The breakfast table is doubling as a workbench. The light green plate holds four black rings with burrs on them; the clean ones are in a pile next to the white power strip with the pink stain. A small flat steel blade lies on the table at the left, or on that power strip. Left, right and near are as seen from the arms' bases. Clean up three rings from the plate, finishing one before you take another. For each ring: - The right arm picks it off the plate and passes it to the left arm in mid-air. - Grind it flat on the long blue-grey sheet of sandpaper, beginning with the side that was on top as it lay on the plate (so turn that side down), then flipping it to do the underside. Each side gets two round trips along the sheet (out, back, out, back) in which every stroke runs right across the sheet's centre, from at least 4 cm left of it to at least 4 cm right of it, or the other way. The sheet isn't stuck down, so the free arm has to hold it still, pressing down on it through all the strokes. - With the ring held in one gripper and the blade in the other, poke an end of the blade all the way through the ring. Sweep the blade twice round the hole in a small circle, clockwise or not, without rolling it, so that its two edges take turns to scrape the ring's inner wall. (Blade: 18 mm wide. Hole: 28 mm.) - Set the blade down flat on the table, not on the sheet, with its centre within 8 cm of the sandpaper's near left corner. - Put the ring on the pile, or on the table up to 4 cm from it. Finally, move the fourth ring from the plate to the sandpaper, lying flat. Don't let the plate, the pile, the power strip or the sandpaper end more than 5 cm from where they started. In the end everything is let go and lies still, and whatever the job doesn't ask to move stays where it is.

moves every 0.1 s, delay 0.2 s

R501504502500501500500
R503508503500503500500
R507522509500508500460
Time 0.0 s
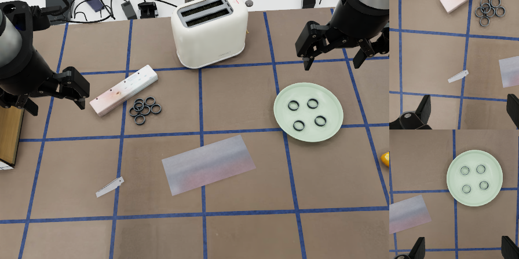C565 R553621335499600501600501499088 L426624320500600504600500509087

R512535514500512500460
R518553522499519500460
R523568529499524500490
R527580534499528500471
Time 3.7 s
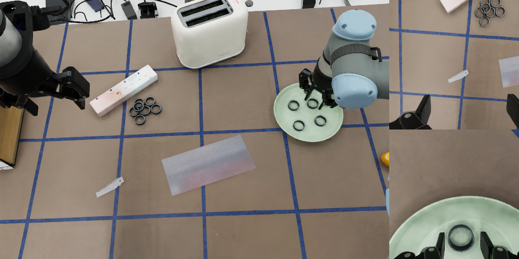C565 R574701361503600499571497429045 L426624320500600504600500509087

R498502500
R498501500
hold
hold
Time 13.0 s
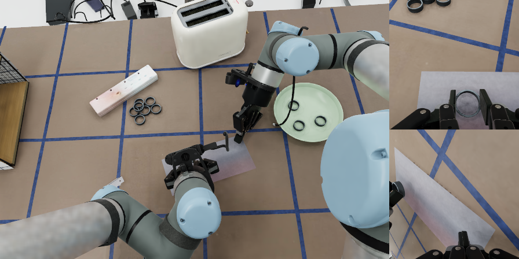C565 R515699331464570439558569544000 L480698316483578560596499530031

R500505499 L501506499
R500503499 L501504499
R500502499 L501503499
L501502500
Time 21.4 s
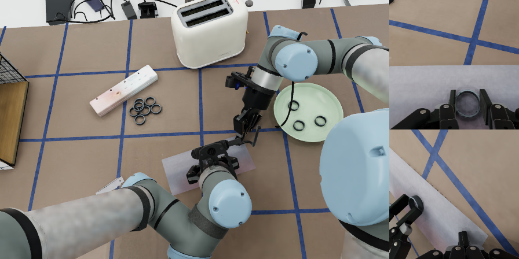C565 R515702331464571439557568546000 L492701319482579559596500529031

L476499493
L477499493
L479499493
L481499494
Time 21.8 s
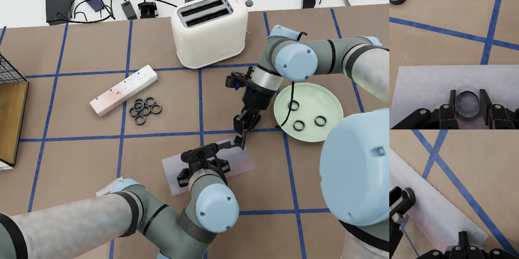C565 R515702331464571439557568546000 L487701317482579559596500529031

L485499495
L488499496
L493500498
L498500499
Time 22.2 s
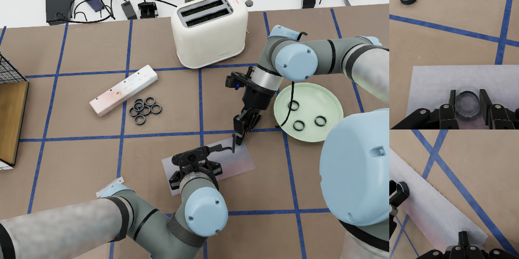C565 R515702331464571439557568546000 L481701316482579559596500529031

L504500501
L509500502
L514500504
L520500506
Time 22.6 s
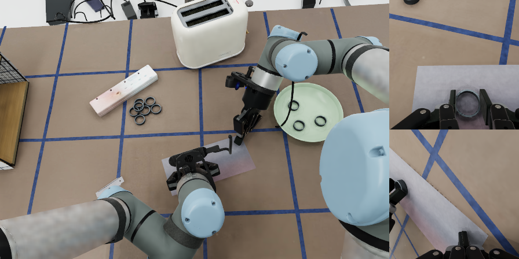C565 R515702331464571439557568546000 L481701315482579559596500529031

L523500506
L525500507
L526500507
L526499507
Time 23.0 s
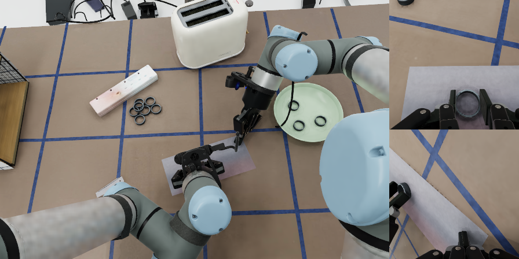C565 R515702331464571439557568546000 L484701317482579559596501529031

L526499507
L526499507
L526499507
L526499507
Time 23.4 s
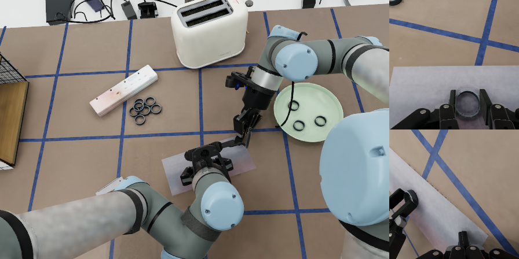C565 R515702331464571439557568546000 L490701319482579559596500529031

L526500507
L526500507
L526500507
L526500507
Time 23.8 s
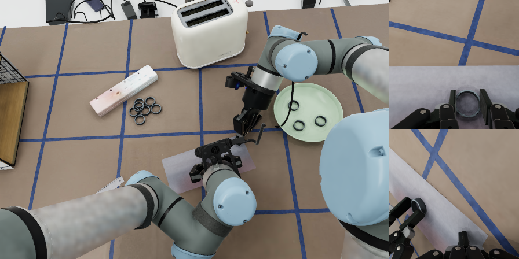C565 R515702331464571439557568546000 L496701320482579559596501529031

L524500506
L522500505
L518499504
L515499503
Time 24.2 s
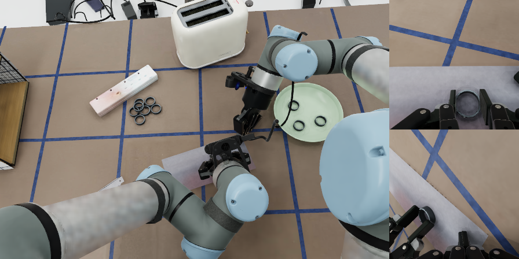C565 R515702331464571439557568546000 L501701322482579559596501529031

L509499501
L507499501
L501499499
L495499497
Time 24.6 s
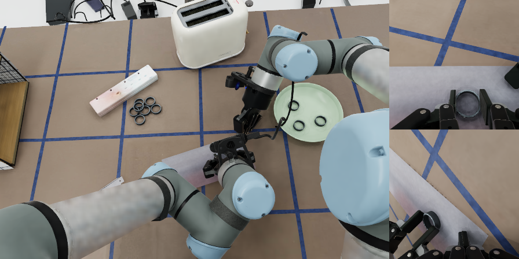C565 R515702331464571439557568546000 L504701323482579559596501529031

L489499496
L484499494
L480499493
L478499493
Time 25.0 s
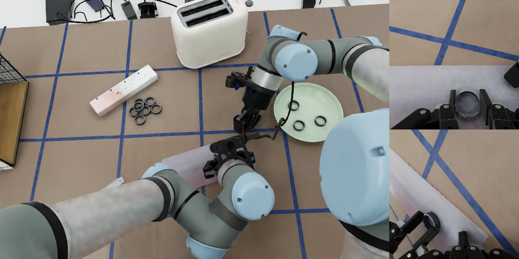C565 R515702331464571439557568546000 L503701322482579559596500529031

L477499493
L477499493
L477499493
L477499492
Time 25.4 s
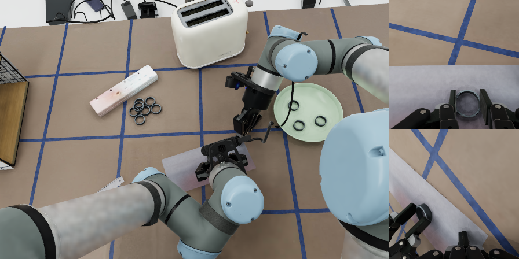C565 R515702331464571439557568546000 L498701321482579559596500529031

L477499492
L476499492
L476499492
L477499493
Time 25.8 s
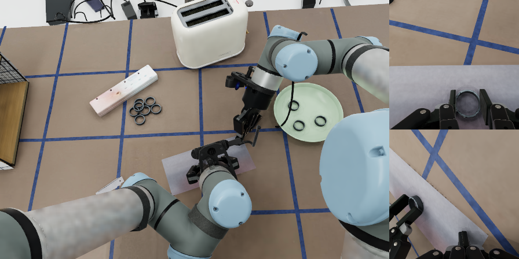C565 R515702331464571439557568546000 L492701319482579559596500529031

L478499493
L480499494
L482499494
L484499495
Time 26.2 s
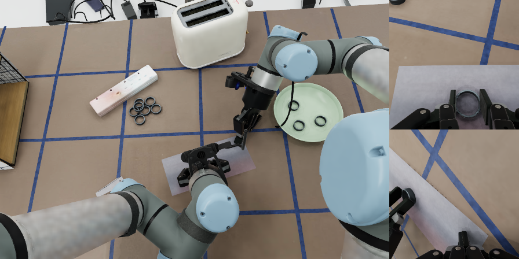C565 R515702331464571439557568546000 L486701317482579559596500529031

L485499495
L488499496
L490499497
L492499498
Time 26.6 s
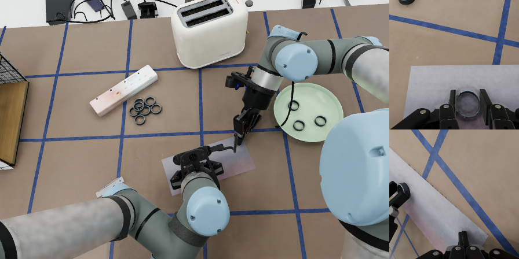C565 R515702331464571439557568546000 L483701316482579559596500529031

L495499498
L497499499
L498493499
L499488500
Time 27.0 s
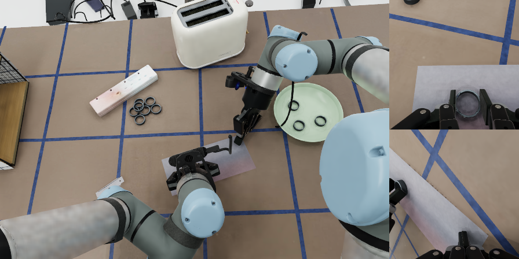C565 R515702331464571439557568546000 L481701315482579559596500529031

L500482500
L501477501
L501481501
L501486501
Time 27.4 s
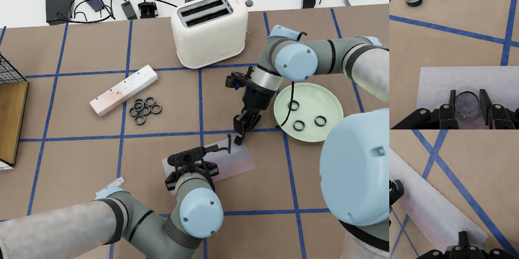C565 R515702331464571439557568546000 L480700315482579559596501529031

L501491501
L501495501
L500500500
L500500500
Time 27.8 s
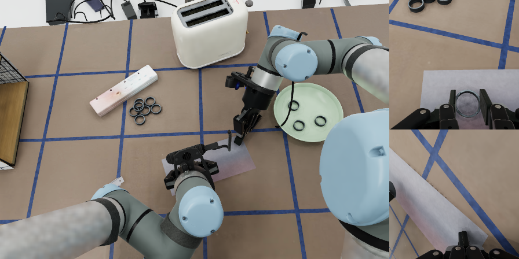C565 R515702331464571439557568546000 L480696315482579559596501529031

hold
hold
hold
hold
hold
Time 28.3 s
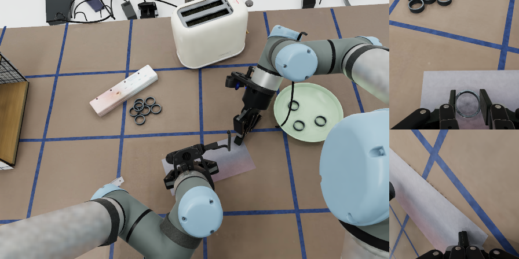C565 R515702331464571439557568546000 L480696315482579559596500529031

hold
R500499500 L501497500
R500496500 L501494500501499498490
R500487500499502499500 L502485501504498493490
R499478500498503498500 L504476502507496488490
R497464501494509494540 L506464504513494479490
R495453502492514491540 L507455505517492473490
R493444502487521486540 L509449506521491466490
R491439502484527483540 L509444506523489462490
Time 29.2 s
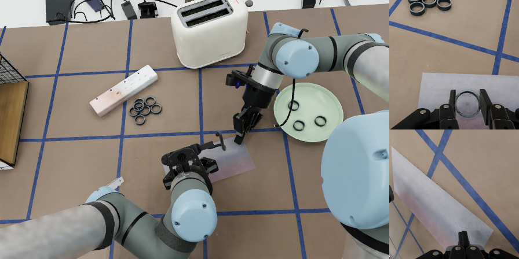C565 R515697331463570438561568541000 L481690316489576564594487532031

R489435503481531479540 L510442507524489460490
R488433503479534477525 L510440506525488458490
R488433503477536476514 L510440506526488458490
R487432503477537475514 L510441506526488457490
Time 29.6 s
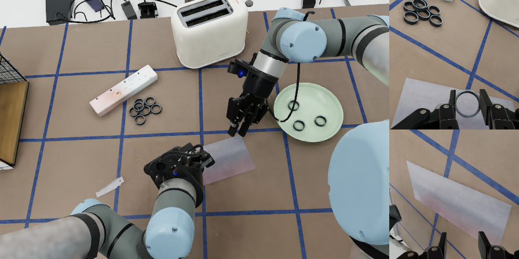C565 R512683331460567437577562516041 L483677317505563577581452534031

R487432503476538475500 L509441506526488457490
R488432503476538475500 L509441505526488457490
R488432503476538475500 L509441505526489457490
R488432503477538475500 L509441505526489457490
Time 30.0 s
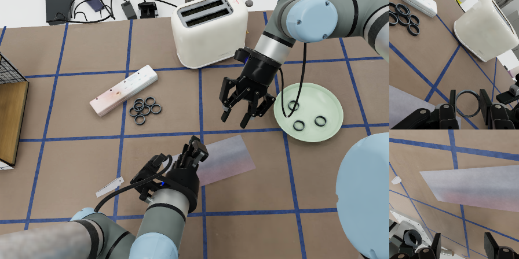C565 R509669332455564438587546484054 L486665319514544588558424529031

R487436501478536476500 L510445507524489460490
R485439499479534478500 L512449508522490463490
R482449493483528482500 L513459510518492470490
R480458488486522485500 L515468512514494476490
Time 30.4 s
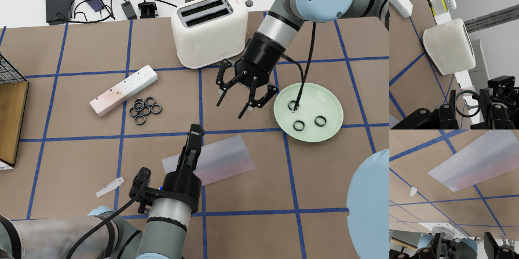C565 R506652332448562441582518446054 L488650321516516597522403512031

R479470485491515490500 L514479512510496484490
R480480483494510494500 L512486511506497490490
R484488485497506496500 L509492508504498494490
R487493488498503498500 L506496505502499497490
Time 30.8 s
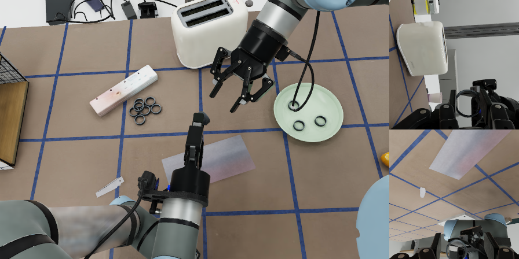C565 R501643329445561443573502431054 L492643324513502599503400502031

R492495492 L504498503
R495496495 L502499502
R498497498 L501499501
R499497499
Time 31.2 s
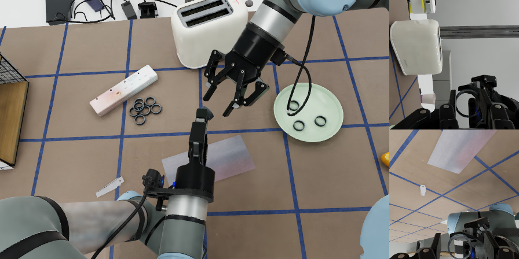C565 R498642327445561444571500430054 L493642325512500599501400500031

R499497499
R500497499
R500498500
hold
hold
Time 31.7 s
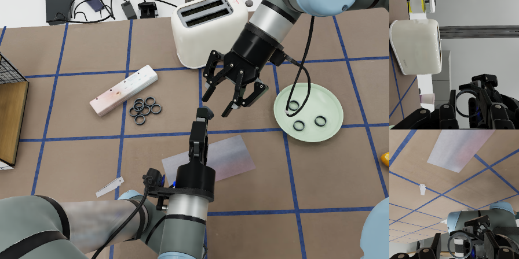C565 R498642327445561444571500430054 L493642325512500599500400500031

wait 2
R499500500
R498501499
R496502497500500501500
R493503496
R492504494499500502500
R492504494
R493503495
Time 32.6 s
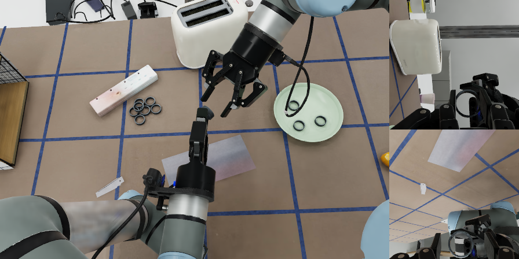C565 R497642326444561444571500430054 L493642325512500599501400500031

R495503496
R497502497499499501460
R498501498499500500460
R499501499499500500460
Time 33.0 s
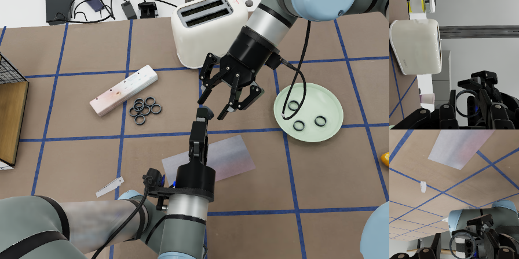C565 R495642325443560443571500429054 L493642325512500599500400500031

hold
R499501500499500500460
R500501500499500500469
R500501500500500500469
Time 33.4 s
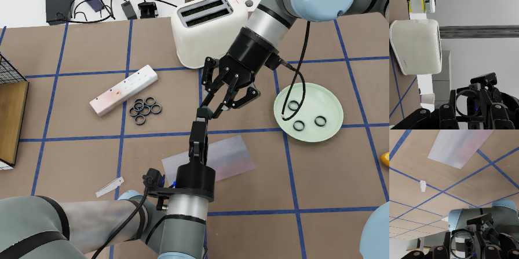C565 R495642325443560443571500430031 L493642325512500599501400500031

R500501500500500500469
hold
hold
L501500500500500500523
L501500500500500500523
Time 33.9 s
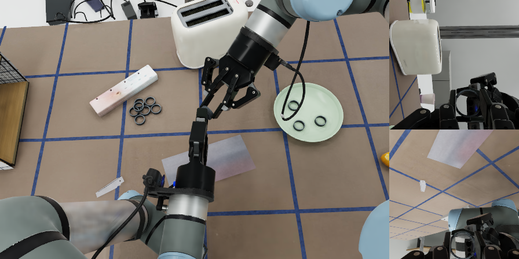C565 R495642325443559443571500430031 L493642325512500599501400500031

L501500500500500500523
L500500500500500500523
R503502502501499500490 L497500497500500500516
R505503504502499499490 L494501495
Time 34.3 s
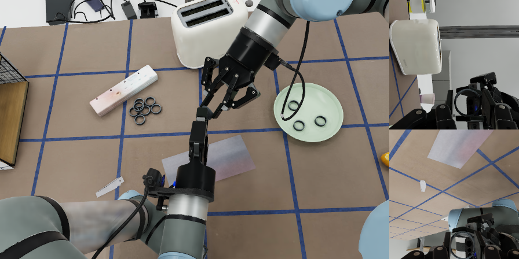C565 R495642325443559443571500430031 L493642325512500599501400500044

R508509505507496498490 L489506491498503503500
R510515506513493497490 L484511489497505505500
R512524505521489495490 L480521489494509509500
R512531502529485493490 L478529489492513512500
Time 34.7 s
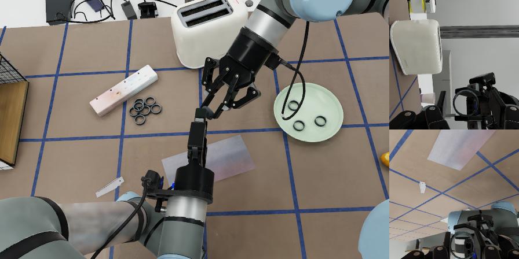C565 R496643325445561443572501431031 L492642324513501599501400501054

R511538500536482492490 L477538492489516516500
R510543498540480490490 L477545493488519519500
R510545497543478490490 L477549495487521521460
R509546496544478489490 L478552496486522522460
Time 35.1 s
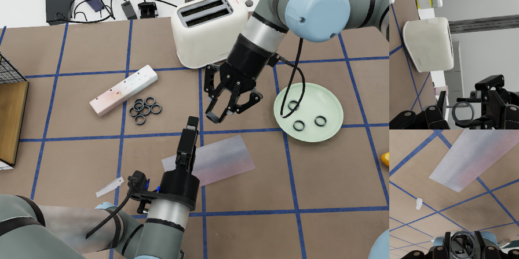C565 R499651326454575452580511440031 L487648322522508597511401506054

R509547496545477489490 L478553496486522522460
R509547496546477489490 L478553496485522522490
R509546496546477489490 L477553496485522522460
R509546496546477489490 L477553496485522522474
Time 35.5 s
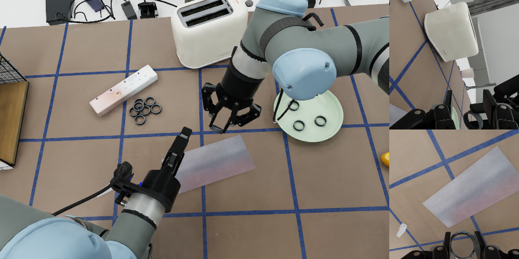C565 R501663325468592475590521462031 L482661321536524590531406513032

R508545496546477489490 L477553496485523522486
R508544496546477489490 L477553496485523522486
R508544495545477489490 L477553496485523522500
R508543495545477489490 L477553495486523521500
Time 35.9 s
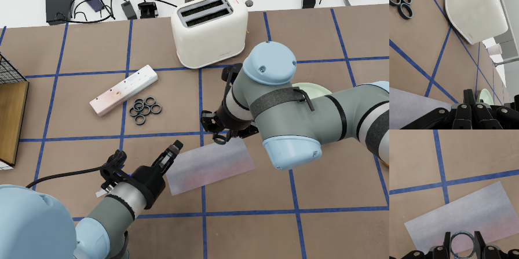C565 R503675324479598507597522489031 L477674320545543578551416517000

R508544494542479490490 L478553496487521520500
R508545494539480491490 L480553496488519518500
R507542494531484492490 L483550497490516515500
R505540495525488494490 L487547498492512512500
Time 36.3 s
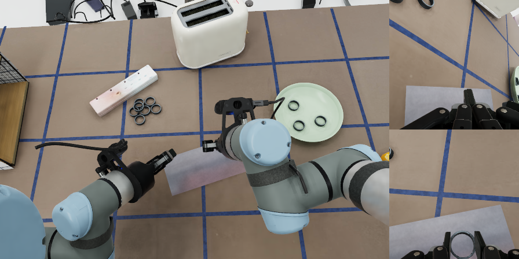C565 R504687324483591539598512515031 L471687320549560563569429515000

R504533496516492496490 L491539498495508508500
R503528497510495497490 L494532499496505505500
R502519498506497498490 L496523499498503503500
R501513499503499499490 L498515500
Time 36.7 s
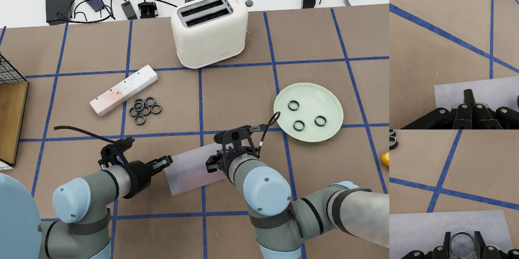C565 R505698323482580557596502528031 L468699319548570553578438511000

R501507500 L498509500
R501504500 L499505500
L499503500
L499502500
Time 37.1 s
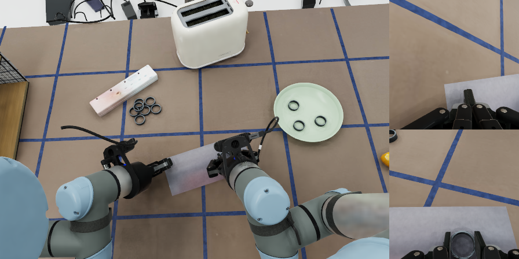C565 R506701323482579559596500529031 L468702319548571551579439510000

hold
hold
hold
hold
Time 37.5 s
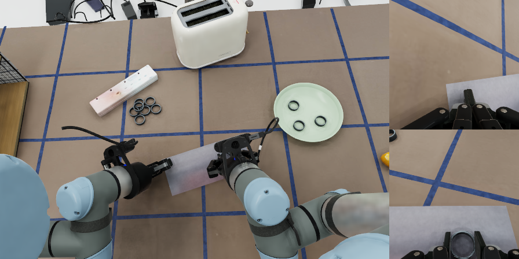C565 R506701323482579559596500529031 L467702319548571551579439510000

hold
R500500500
R500501500
hold
hold
hold
hold
L500501500
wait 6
L500502500
hold
hold
hold
hold
hold
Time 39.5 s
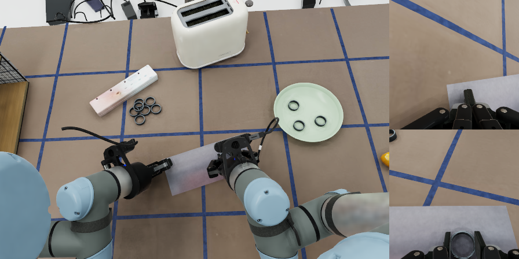C565 R506701323482579559596500529031 L467703319548571552579439510000

R498501499
R497501499
R493501498
R489501497
R484501495
R480501493
R477501492
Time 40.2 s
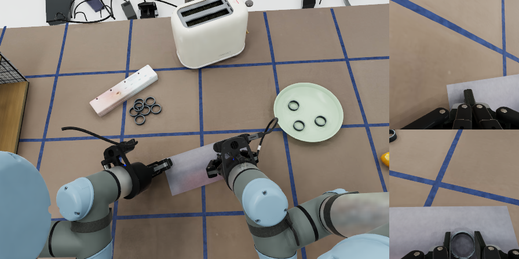C565 R504701323483579559596500529031 L467703319548571552579439510000

R475501491
R475501491
R474500491
R475500491
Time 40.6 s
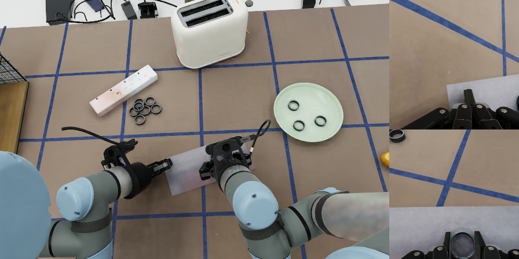C565 R499701321483579559596500529031 L467703319548571552579439510000

R475500491
R475500492
R475500492
R475501492
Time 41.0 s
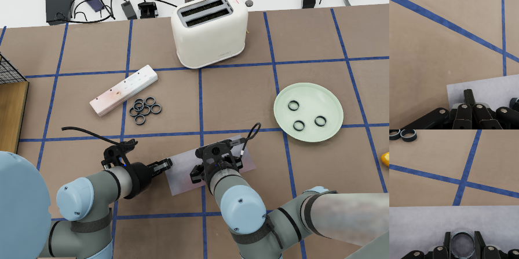C565 R494701319482579559596500529031 L467703319548571552579439510000

R474501492
R474501492
R475501492
R476501492
